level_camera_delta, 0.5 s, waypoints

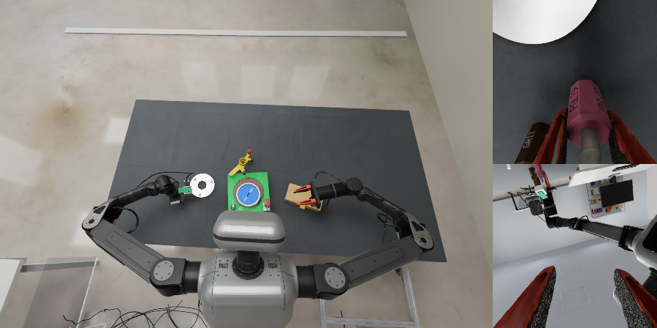R 210 926 216, -98 12 -17, 14 -23 -96, 49. L -364 1165 274, -1 100 0, 22 0 -98, 30. Camera 1225, 0 93 37, 100 0 0

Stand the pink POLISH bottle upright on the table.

R499500500502499500501 L500512502501500500516
